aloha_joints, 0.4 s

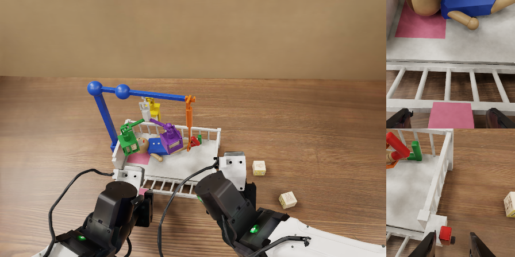R joints 49 86 37 4 35 29, 313 -45 107, 82 6 -57, 7 -100 0, 25. L joints -25 69 15 14 -17 -14, 289 166 66, 78 -6 -62, -7 -100 1, 52. Camera 7 -5 703, 60 6 -80, 5 -100 -4
[-0.443, 1.201, 0.260, 0.236, -0.290, -0.239, 0.57, 0.850, 1.498, 0.652, 0.072, 0.611, 0.502, 0.27]

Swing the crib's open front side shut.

[-0.433, 1.202, 0.255, 0.222, -0.266, -0.223, 0.57, 0.852, 1.520, 0.664, 0.082, 0.611, 0.492, 0.28]
